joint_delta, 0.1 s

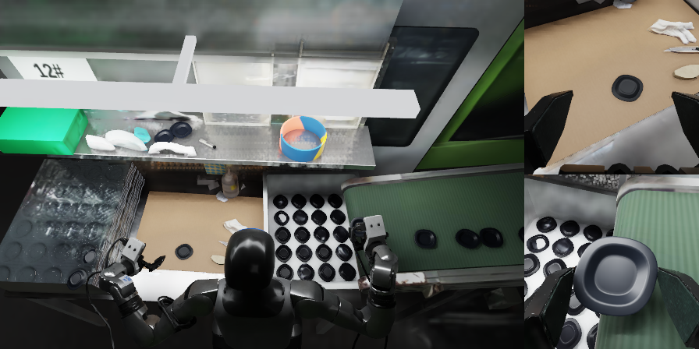R joints 19 -67 -79 -26 65 78 35, 218 -318 268, 83 14 -54, 21 -98 6, 65. L joints 27 52 70 -11 -22 40 -82, 157 343 162, 70 -39 -59, -46 -89 4, 82. Camera -199 -20 1167, 56 1 -83, 3 -100 1

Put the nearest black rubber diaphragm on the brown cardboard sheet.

R376465635544615495343493
